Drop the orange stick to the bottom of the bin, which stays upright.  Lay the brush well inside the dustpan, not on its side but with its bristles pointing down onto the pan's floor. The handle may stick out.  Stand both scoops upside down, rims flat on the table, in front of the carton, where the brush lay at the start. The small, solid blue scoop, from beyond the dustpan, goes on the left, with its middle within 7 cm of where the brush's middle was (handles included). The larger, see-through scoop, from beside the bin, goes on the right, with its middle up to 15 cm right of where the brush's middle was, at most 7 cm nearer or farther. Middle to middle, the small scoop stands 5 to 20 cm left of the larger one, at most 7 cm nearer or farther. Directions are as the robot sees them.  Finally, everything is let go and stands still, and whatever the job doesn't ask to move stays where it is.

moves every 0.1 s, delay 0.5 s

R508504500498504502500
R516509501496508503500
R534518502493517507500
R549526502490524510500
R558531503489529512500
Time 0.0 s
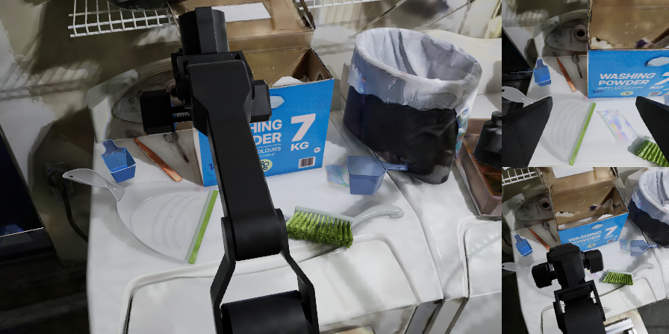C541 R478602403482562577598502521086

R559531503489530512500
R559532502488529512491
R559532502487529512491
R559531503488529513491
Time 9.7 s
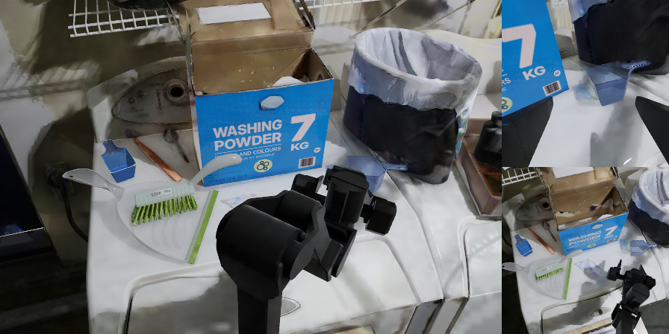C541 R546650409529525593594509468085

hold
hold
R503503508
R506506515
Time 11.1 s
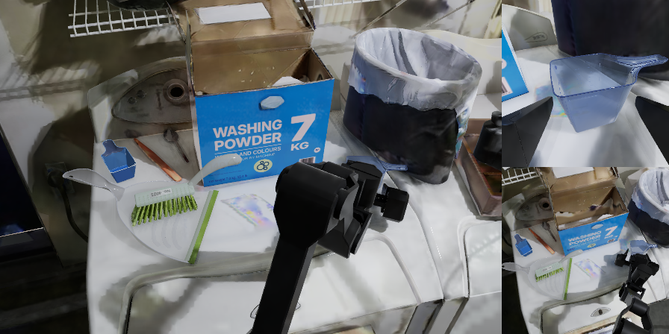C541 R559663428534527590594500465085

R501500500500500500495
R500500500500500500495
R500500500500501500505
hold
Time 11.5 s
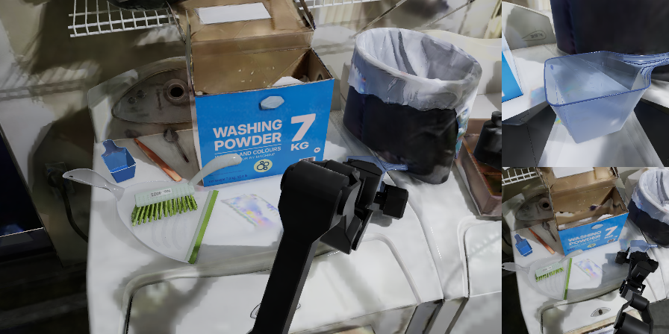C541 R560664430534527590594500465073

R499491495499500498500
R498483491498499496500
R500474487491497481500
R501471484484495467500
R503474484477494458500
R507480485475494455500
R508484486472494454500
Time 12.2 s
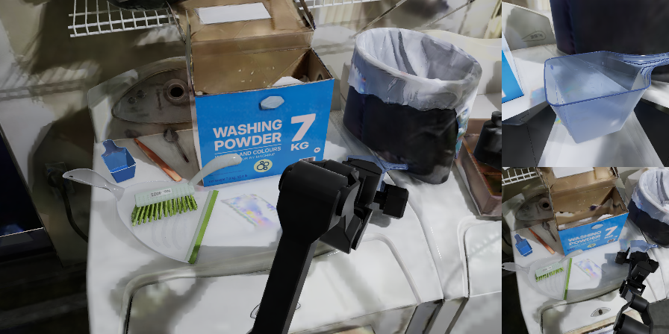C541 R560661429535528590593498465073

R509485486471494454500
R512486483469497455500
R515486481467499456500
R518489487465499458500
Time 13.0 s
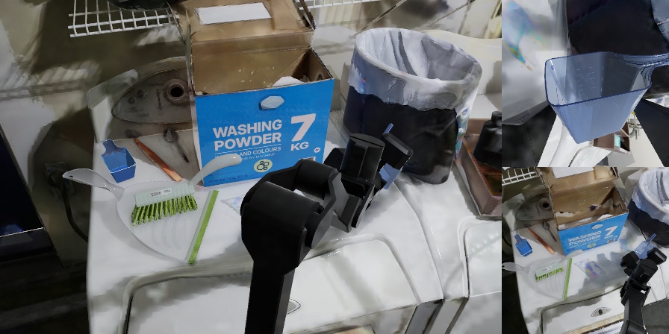C541 R565646417555536576538409516073

R519502509458491466500
R519511509461492470500
R517518509464492474500
R510521507477494484500
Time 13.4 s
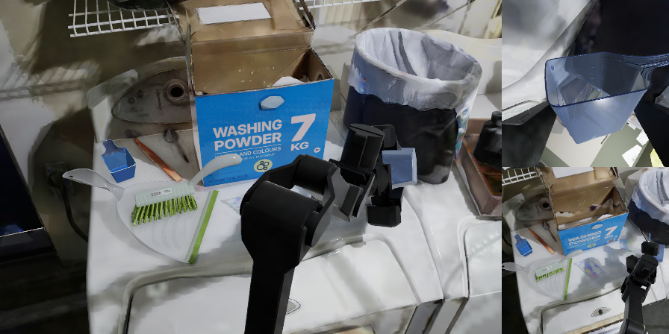C541 R573643416570535562484423561073

R505521503489497492500
R502513501497500497500
R500504501
hold
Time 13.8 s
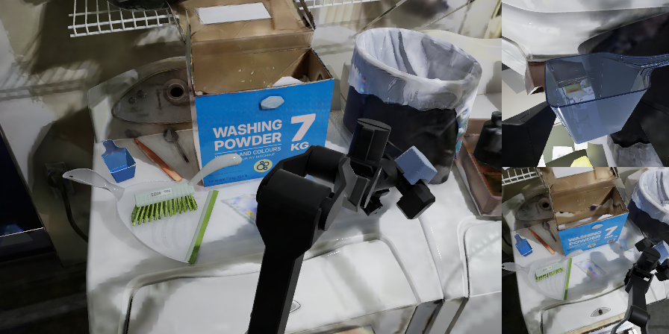C541 R580647419577535553451481585073

hold
hold
hold
hold
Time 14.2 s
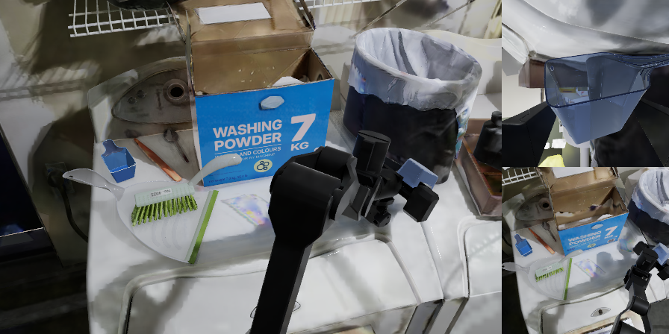C541 R582654420579535551446501584073

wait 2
R500507499500499501508
R498515499
R491516494498499503500
R484512490497499505500
R481510488495500508500
R481512487494500509500
R485513489494500509500
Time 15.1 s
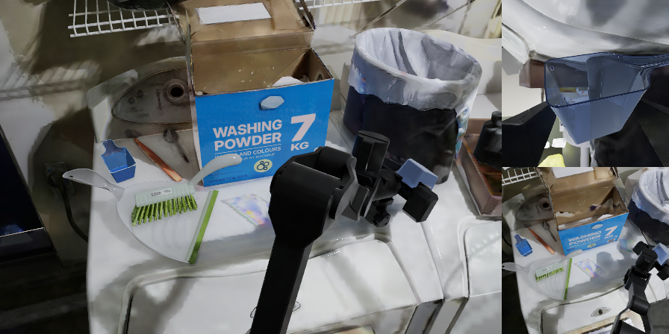C541 R582655420579535551446500584073

R488512492494500507500
R494509495496500504500
R497506497
R500504498499500501514
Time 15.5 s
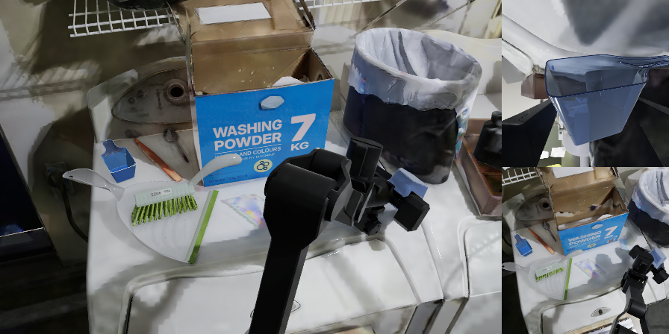C541 R577658416576542550445499584074

R500504498499500501513
R500503499499500501508
hold
hold
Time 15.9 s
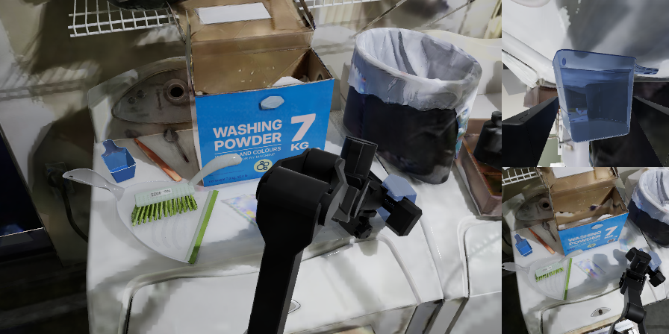C541 R573661414572550547445499584074

hold
hold
hold
hold
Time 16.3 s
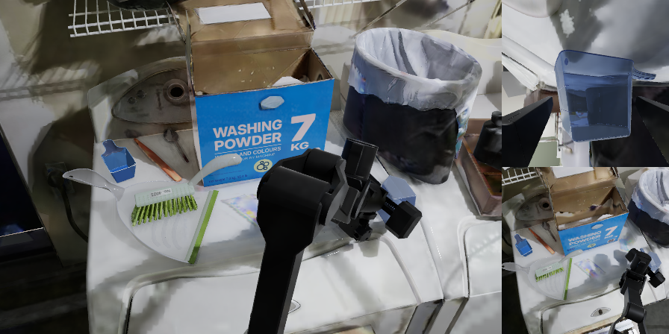C541 R572663413572552547445500584086

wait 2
R495493498
R491486495501500501500
R475475488506502508500
R461470480510505515500
R448475476514509522500
R442483477515510526500
R439490478515511529500
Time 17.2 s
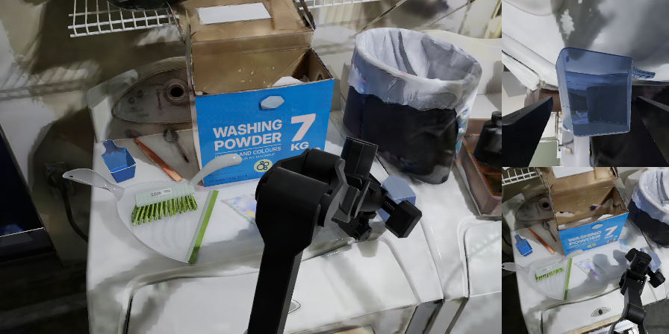C541 R571661413572552547445500584085

R437492481515511529500
R435494486513511529500
R434493490512511529500
R433492495510509528500
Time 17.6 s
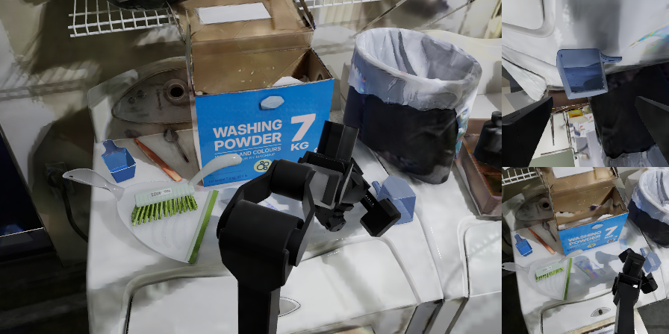C541 R555650406564559549456476586085

R433490499510508526500
R433490505508507525500
R433491508507507525500
R434490514505507525500
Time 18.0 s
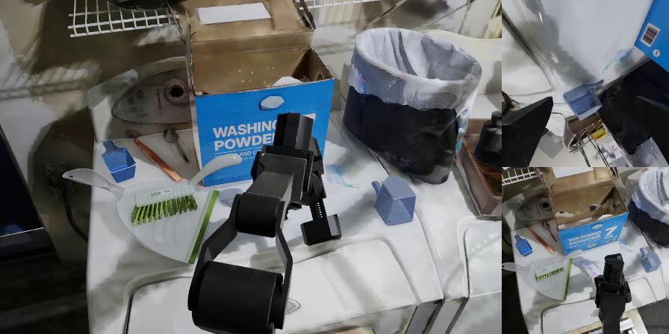C541 R530646399546571553485447584085

R435490516504508525500
R436491520502510525500
R437492522501511525500
R438493525500513525500
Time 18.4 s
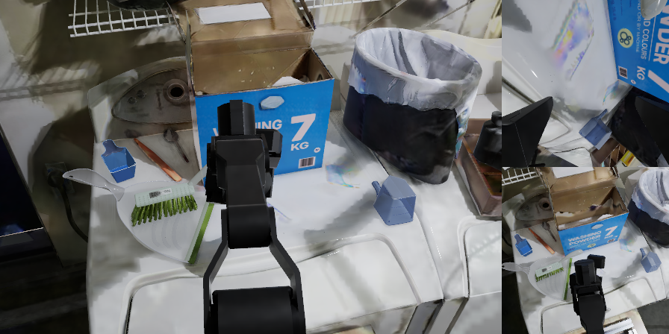C541 R500642400523577559519437575085

R438493527499514526500
R440496530496517526500
R441497532495518525500
R442501533493519524500
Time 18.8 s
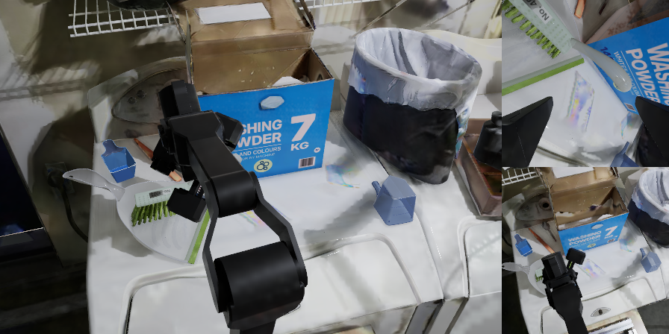C541 R474638408504580560550446568085

R443504534492520524500
R449510533491520521500
R453516531490518518500
R469518522493511510500
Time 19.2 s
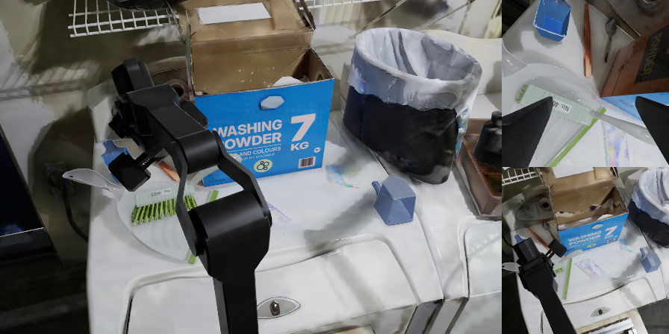C541 R453637418491581559576467557085

R484519513495506503500
R495511506
R499503502
hold
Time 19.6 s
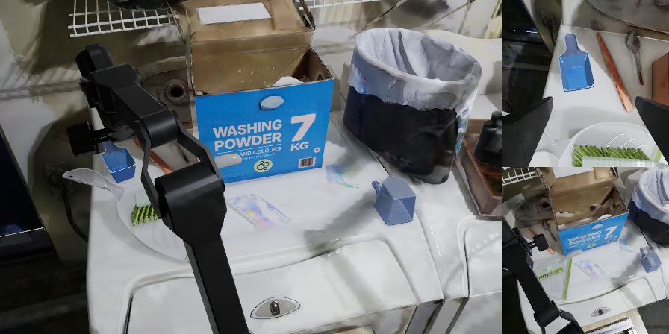C541 R431640432482583553594498534085

hold
hold
hold
R499507503499499501500
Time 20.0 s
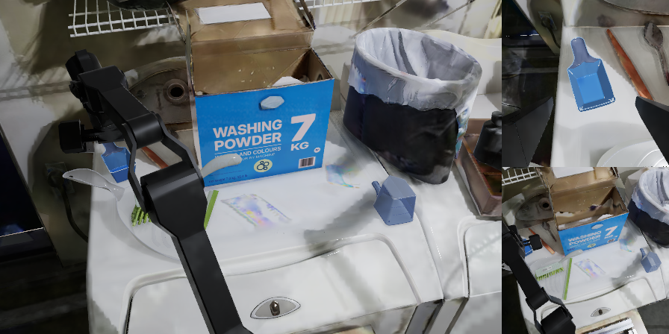C541 R425647436482585549596505526085

R498515507498499502500
R496527512497499503500
R493537515497498503500
R492536514
R493531513
R494522509
R495515506
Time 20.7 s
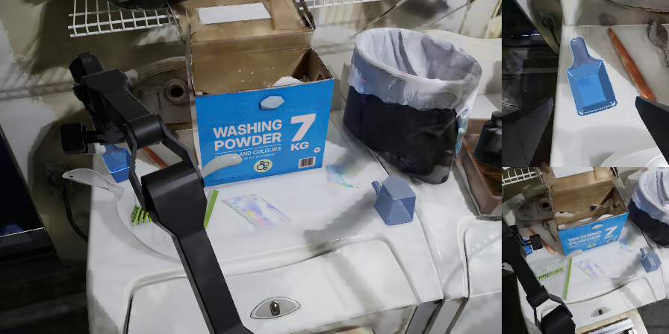C541 R424651438481586548596507527085

R496507502
R494502500
R493500498500500500491
R494500499500500500491
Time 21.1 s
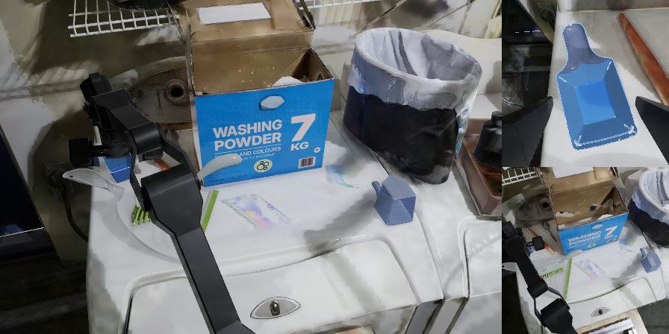C541 R422664443478586546596510528085

R496502499500500500469
R499500500500500500475
R499500500500500500483
hold
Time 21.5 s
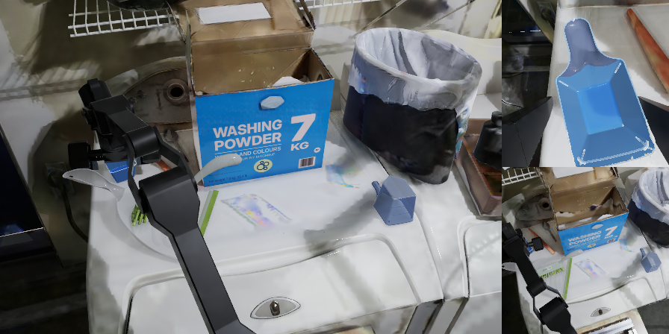C541 R420667444478586546595509528079

hold
hold
R502491499500500501506
R504482497
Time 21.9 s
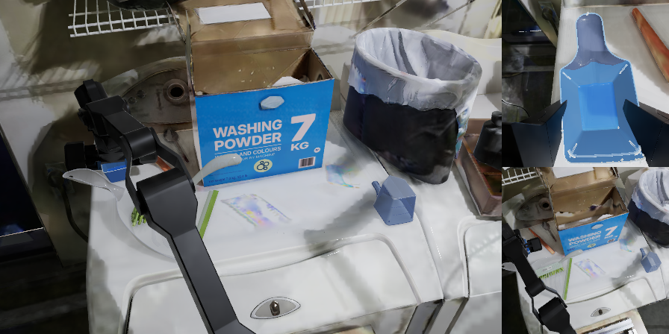C541 R419667444478586546595509528052

R513463495502501501500
R518448492504502501500
R525440491505502501500
R529439491506501500500
R531440489506500500500
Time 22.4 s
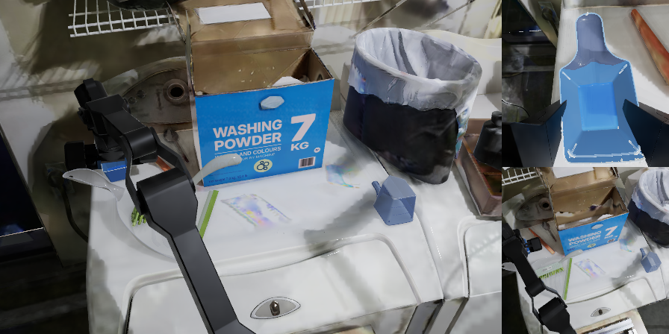C541 R419665443478586546596509528052

R533440489507500499500
R535442489507500498500
R535443488508499497500
R539445487509498495500
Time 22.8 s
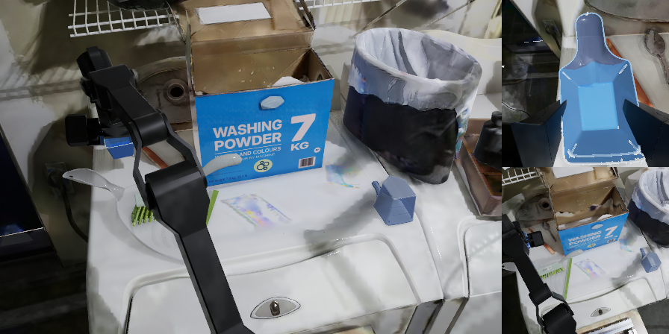C541 R428641440477583552596510526052

R541446487510497494500
R544450484511496491500
R548455483512495487500
R553469480513491479500
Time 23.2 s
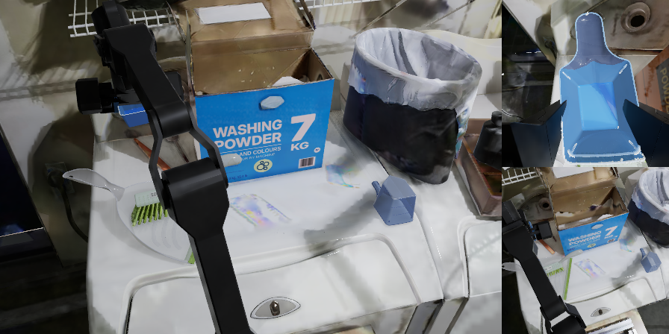C541 R442617436479577560596505527052

R557481478514489473500
R559499478513487466500
R557513479512485461500
R554526481508485457500
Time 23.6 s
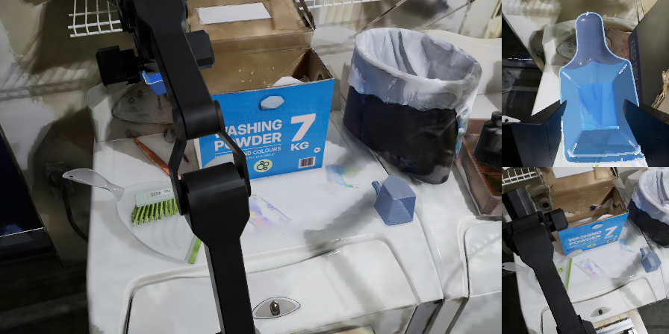C541 R460596431484569570594489532052

R552532484507487455500
R549537488504489454500
R549540491501491454500
R551539496498492454500
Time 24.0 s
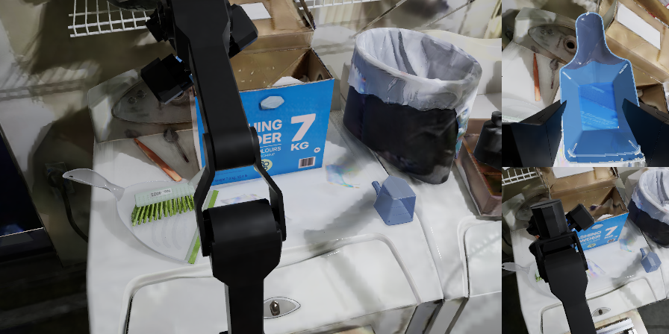C541 R480593423496561579577451542052

R551538499496493454500
R552536504494495454500
R553532507493497454500
R553529511491498455500
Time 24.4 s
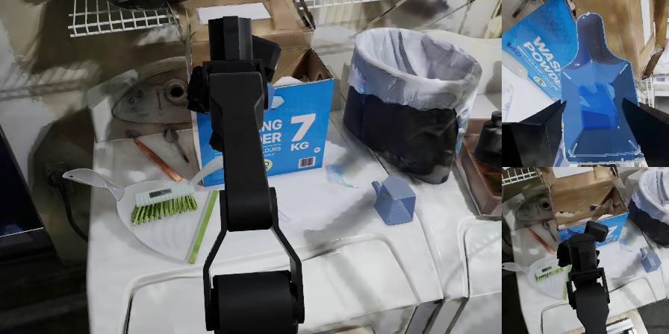C541 R500606417515551585525415547052

R554529513489500455500
R554529516487501457500
R553529518486502459500
R546532518487503465500
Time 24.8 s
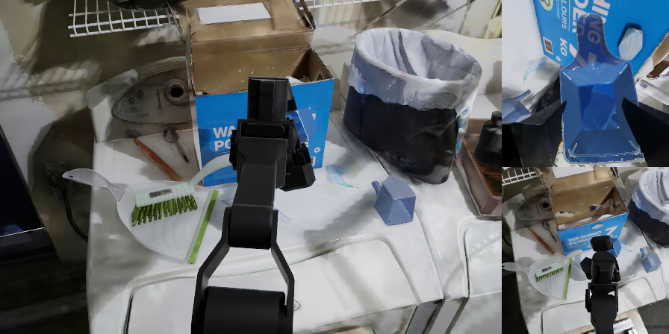C541 R521621417536540585466421551052

R541533516488503470500
R524530511492502482500
R512523506496501491500
R503512502
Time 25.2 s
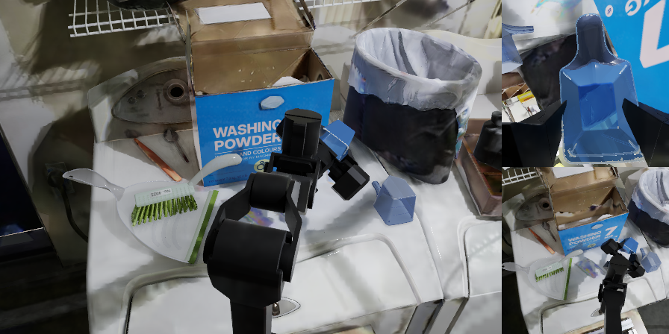C541 R542633423554525580429463560052

R501504501
hold
hold
hold
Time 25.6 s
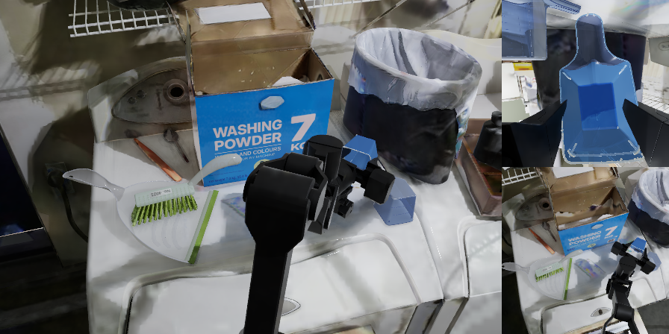C541 R556645428563516576424498564052

R499507499499499500508
R497514498
R493515493496500503500
R490513489494500505500
R487511486492500506500
R487512484491500507500
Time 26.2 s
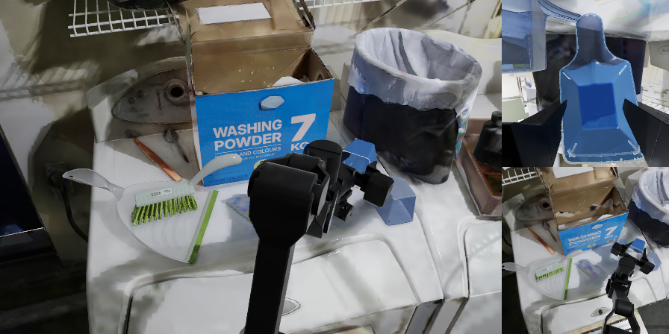C541 R556648428564515576424499564052

R487514484490499507500
R488515484490499507500
R489516486491500508500
R489516487491500508500
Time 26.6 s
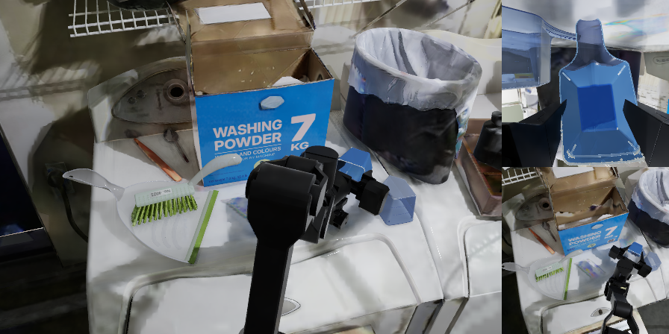C541 R553652424562523575423500564053

R490518488489500509500
R491519488488500509500
R492520491487500510500
R492518492488500511500
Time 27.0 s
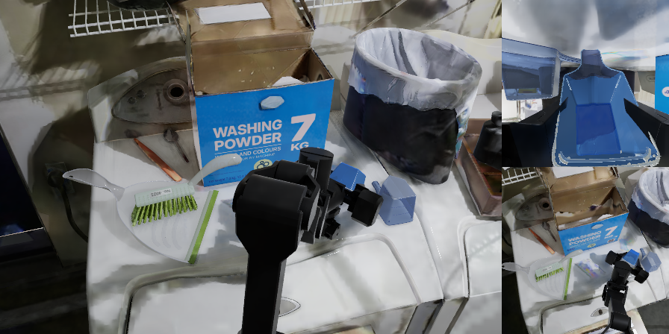C541 R549657419560537571423501564053

R495514494490500509500
R497510496492500506500
R499506498496500503500
R498505498
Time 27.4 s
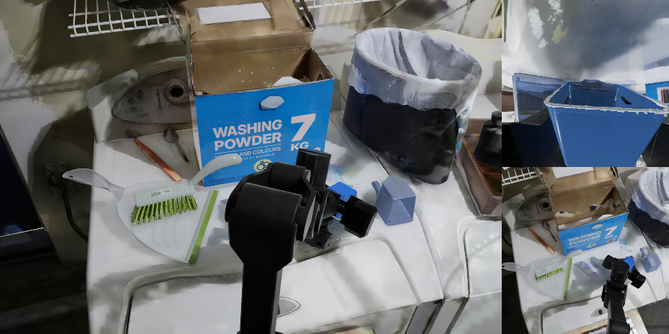C541 R545664414554554564423501564052

R499504498499500501521
R499505498499500501521
R500503499499500500512
hold
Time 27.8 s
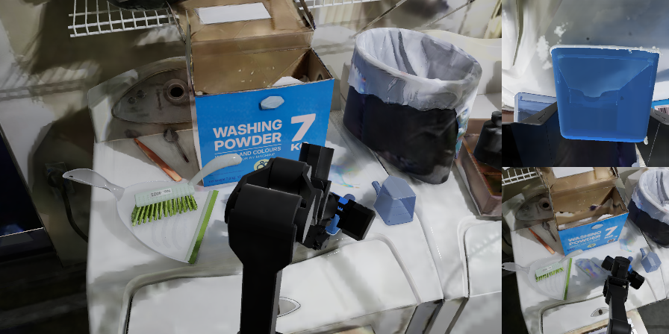C541 R543667412548566557423501564052

hold
hold
hold
hold
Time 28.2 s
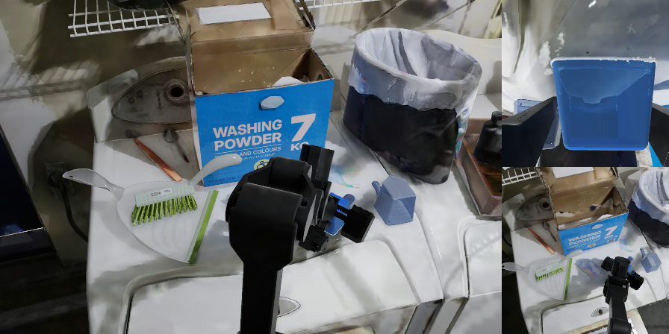C541 R542669412547568556423501564075

hold
R498491498
R496481495500500501500
R488461491503504505500
R483448487504507508500
R468445489507509514500
R457449492509510518500
R444462499508506521500
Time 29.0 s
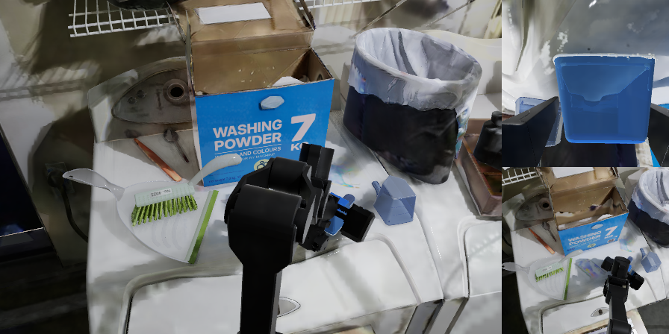C541 R542666411547568556423501564073

R437473503506503522500
R433484507503499521500
R430489510503497520500
R430494513501496519493
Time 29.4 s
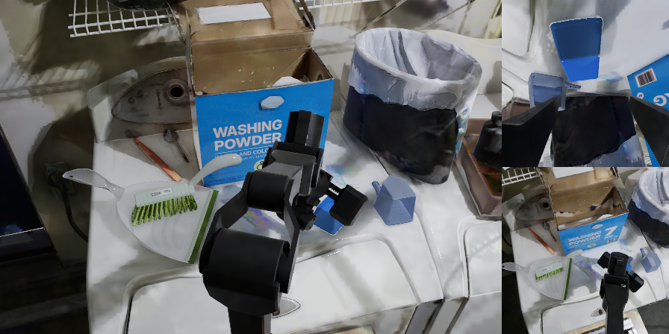C541 R530645407542571557433482572073

R430497514499496519493
R431500516498497519495
R430501517497498520500
R432504520496502520493
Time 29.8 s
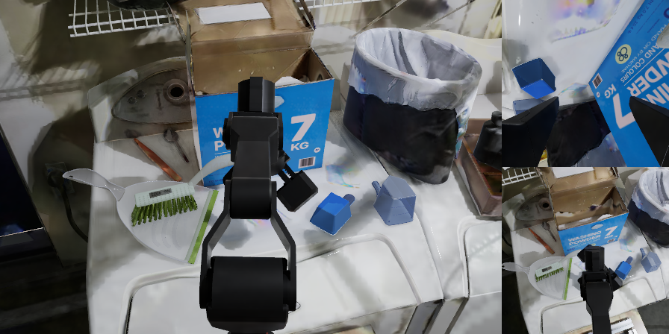C541 R508637409524576560441462571073

R433505522495503520500
R435507526494507522494
R438507529494510524500
R442510534492515526495
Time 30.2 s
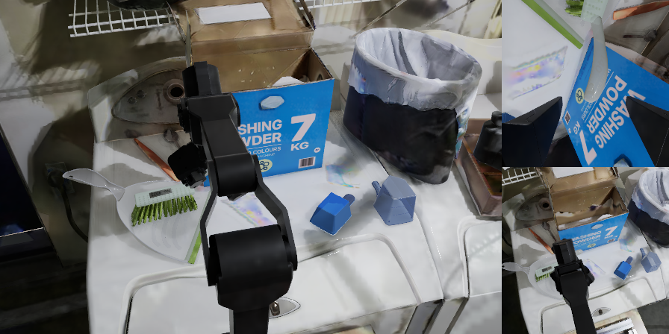C541 R480636415502580560449449569062

R445512539491518528500
R454515546490523532500
R462517549489527535500
R473521553488529536500
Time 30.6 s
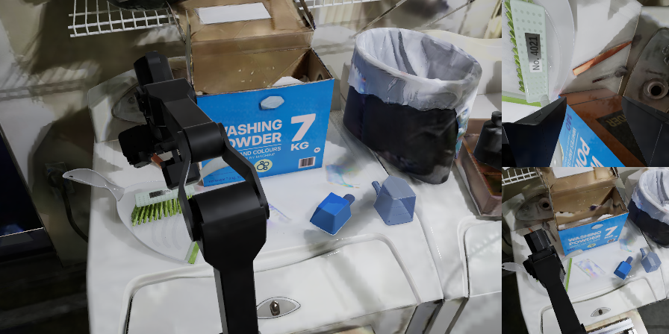C541 R451639426480581555475442578052

R479523554488529537500
R488530550487527533500
R495534546486524530500
R498530529490515518500
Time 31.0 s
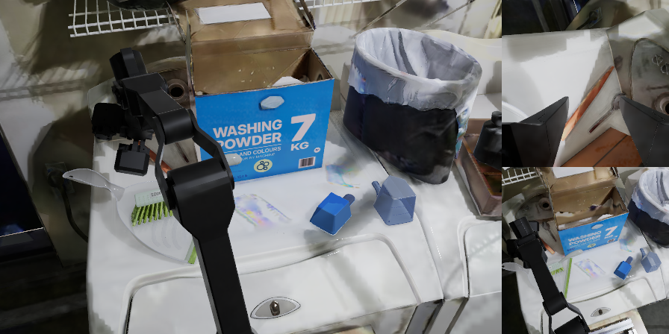C541 R432645444464576553525453585052

R499525514494507508500
R499512504498501501500
R499504501
hold
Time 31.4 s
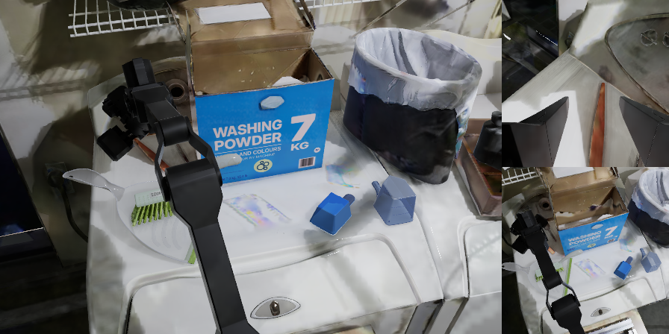C541 R427658464453567557570489570052

hold
hold
R500501501
R500504501499501500500
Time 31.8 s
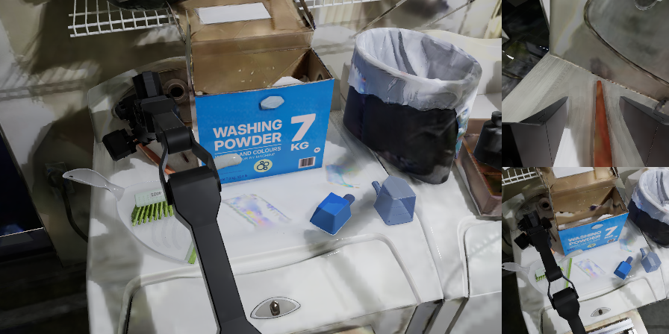C541 R427665467452567557575498566052

R500504501
R500505500
R500504500
R500505501
R499506501
R500505501499500500500
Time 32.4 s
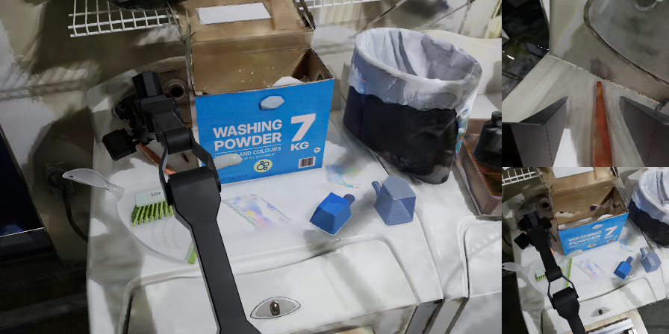C541 R427665468452567557576498565052

R500504500
R500504500
R501505501
R500505500
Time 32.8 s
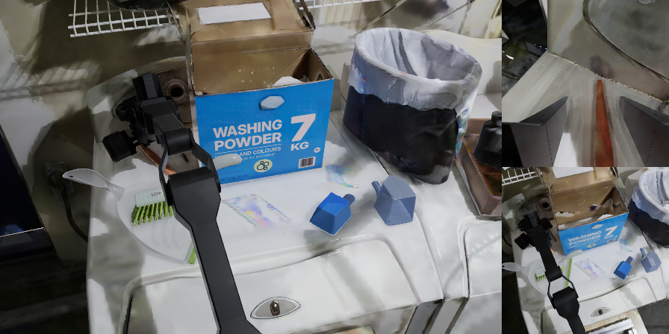C541 R426667468452567557576498565052

R500505500
R500505500499500500500
R500505500
R500500500
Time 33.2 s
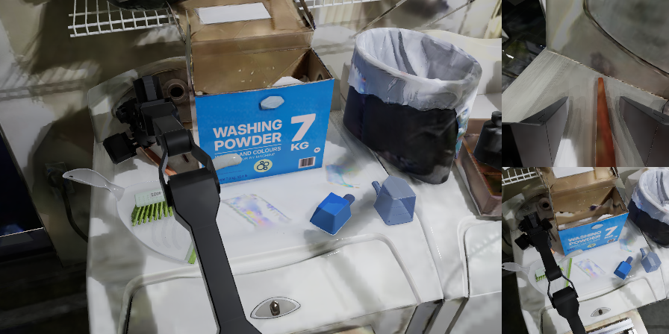C541 R426669468452568556576499565052

R500500500
hold
hold
R500502500500500500460
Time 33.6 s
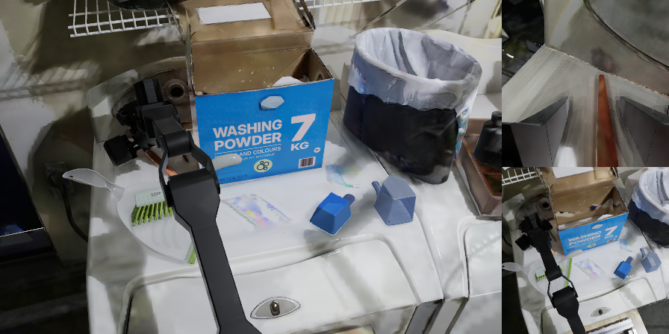C541 R426670468452568556576499565052

R500500500501500500460
R500502500500500500463
R500502500500500500485
R501501500500500500492
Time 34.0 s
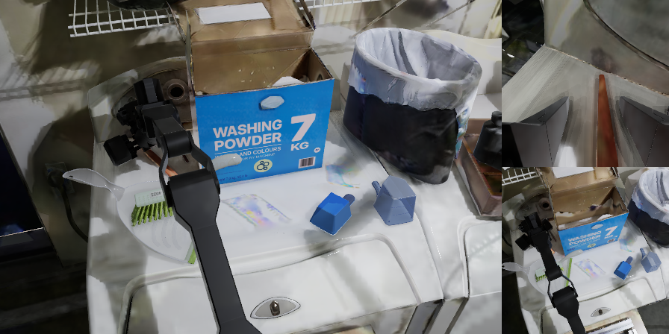C541 R426670468452568556576500565052

R501502499499500500492
R500501500500500500492
hold
R500502500
